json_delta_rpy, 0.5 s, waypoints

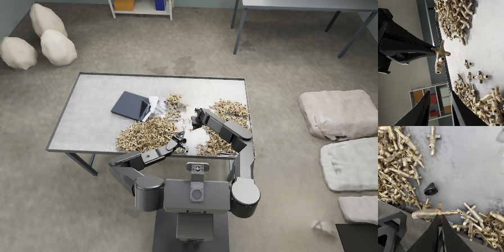R 536 19 134, -13 35 -93, 15 -92 -36, 4. L 489 94 132, 85 -50 -17, -8 19 -98, 25. Camera -194 29 1373, 52 2 -86, 5 -100 1

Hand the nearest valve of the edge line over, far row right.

{"right": {"position": {"x": 1.7, "y": 13.2, "z": 2.4}, "rotation": {"roll": -2.5, "pitch": 8.2, "yaw": -3.6}, "grip": 0.00}, "left": {"position": {"x": 8.0, "y": -8.2, "z": -3.2}, "rotation": {"roll": 8.2, "pitch": -6.3, "yaw": -9.2}, "grip": 0.27}}
